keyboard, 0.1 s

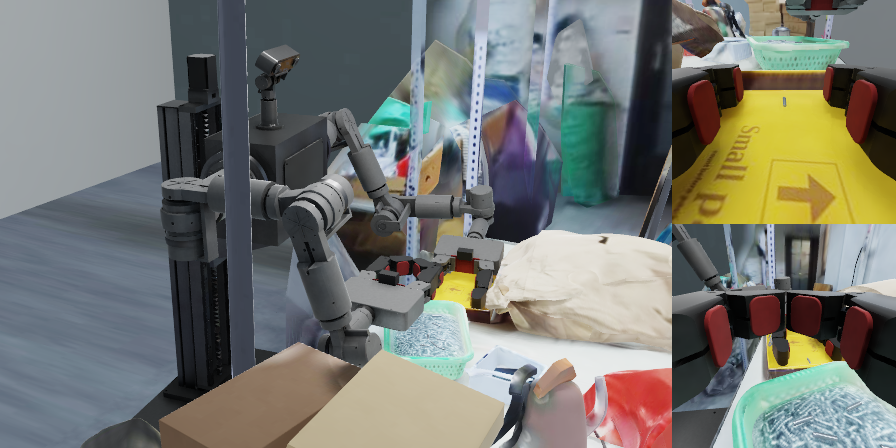R 193 731 1731, 46 -3 89, 89 1 -46, 1. L 288 853 1792, -33 13 -93, -94 5 34, 106. Base. Head 0 30. Camera 884, 0 34 94, 100 0 0

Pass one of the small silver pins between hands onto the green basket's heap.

R> x1 L> d1 f1
